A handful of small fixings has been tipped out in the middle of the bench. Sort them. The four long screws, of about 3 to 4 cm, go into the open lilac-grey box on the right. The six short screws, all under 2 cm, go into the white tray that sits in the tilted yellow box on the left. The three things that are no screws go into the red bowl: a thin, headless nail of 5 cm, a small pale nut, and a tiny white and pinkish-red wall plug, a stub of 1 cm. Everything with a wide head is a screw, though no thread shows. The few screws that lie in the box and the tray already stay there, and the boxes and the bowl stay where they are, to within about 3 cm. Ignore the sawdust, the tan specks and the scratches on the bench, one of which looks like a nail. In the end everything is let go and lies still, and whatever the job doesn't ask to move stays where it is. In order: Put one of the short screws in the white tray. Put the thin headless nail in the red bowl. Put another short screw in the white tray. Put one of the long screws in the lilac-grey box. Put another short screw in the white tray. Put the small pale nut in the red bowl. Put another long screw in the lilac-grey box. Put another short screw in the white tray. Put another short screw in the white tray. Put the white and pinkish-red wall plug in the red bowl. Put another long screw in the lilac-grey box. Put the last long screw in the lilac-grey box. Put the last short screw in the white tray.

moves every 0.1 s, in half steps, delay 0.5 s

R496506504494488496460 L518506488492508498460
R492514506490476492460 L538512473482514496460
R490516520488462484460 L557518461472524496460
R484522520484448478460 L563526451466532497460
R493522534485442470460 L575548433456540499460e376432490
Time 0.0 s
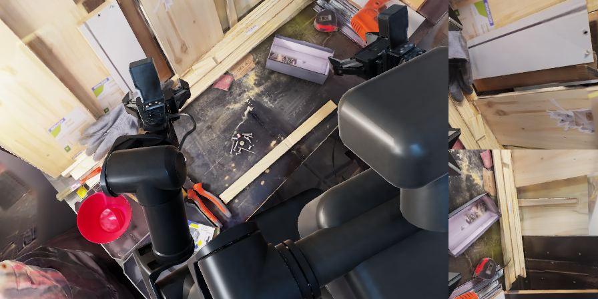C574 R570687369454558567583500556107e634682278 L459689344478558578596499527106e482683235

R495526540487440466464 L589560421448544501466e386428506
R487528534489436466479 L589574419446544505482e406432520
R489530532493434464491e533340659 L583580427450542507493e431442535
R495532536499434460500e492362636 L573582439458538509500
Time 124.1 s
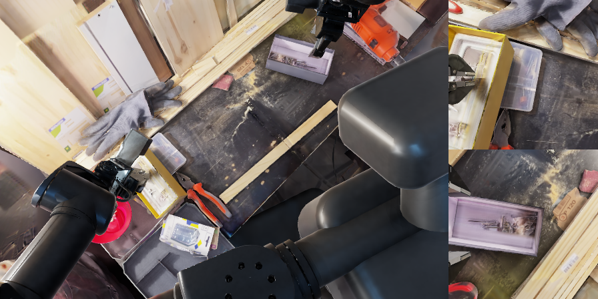C574 R561713386487599502516500599069e630631357 L446726296519594529583500444012e435619216

L467444465502498502527
L476468470502500500515
L484482482502500502506
L494494490
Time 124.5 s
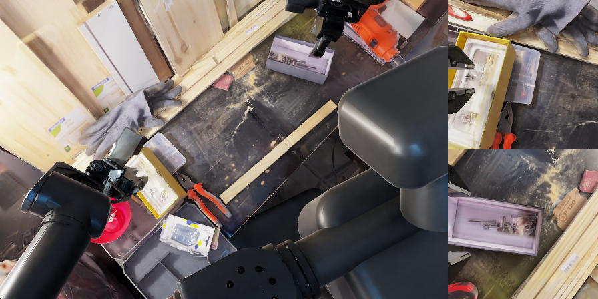C574 R561713386487599502516500599069e630631357 L444713292521594527582498443043e438617208

L498498496
hold
hold
hold
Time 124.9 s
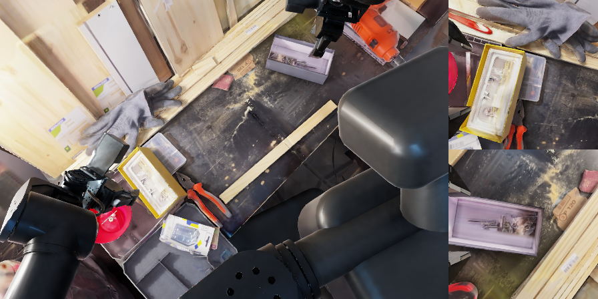C574 R561713386487599502516500599069e630631357 L440705286519594528582500443069e442614199

hold
hold
hold
hold
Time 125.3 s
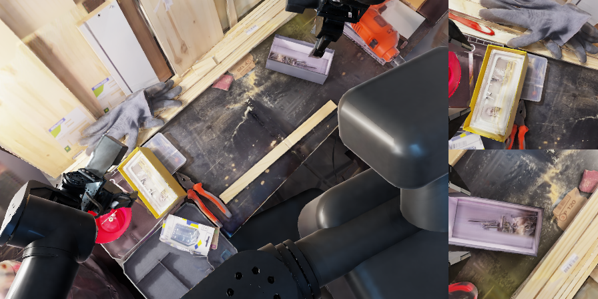C574 R561713386487599502516500599069e630631357 L439705286519594528582500443069e443614198

hold
hold
hold
hold
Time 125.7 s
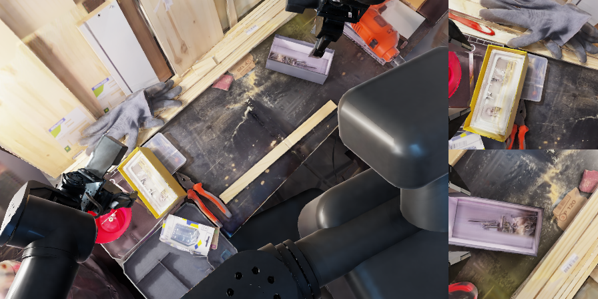C574 R561713386487599502516500599069e630631357 L439705286519594528582500443069e443614198

hold
hold
hold
hold
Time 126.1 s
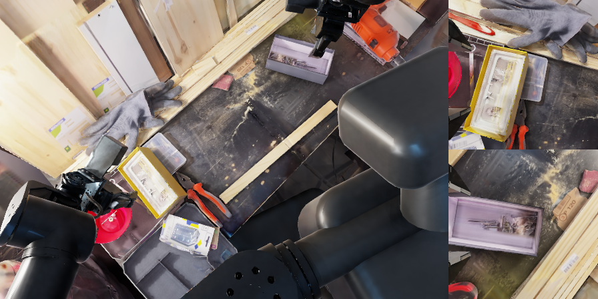C574 R561713386487599502516500599069e630631357 L439705286519594528582500443069e443614198

done
